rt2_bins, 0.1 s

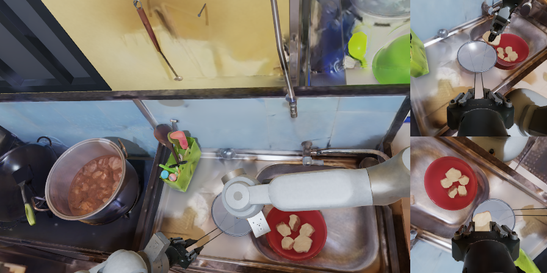R 440 -38 225, 19 4 -98, -18 98 0, 36. L 375 139 223, 29 -42 -86, -82 -58 0, 26. Camera 148 -70 1158, 54 10 -84, -18 -95 -24

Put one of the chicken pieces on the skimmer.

0 133 137 127 127 128 128 183 128 128 128 128 128 128 255
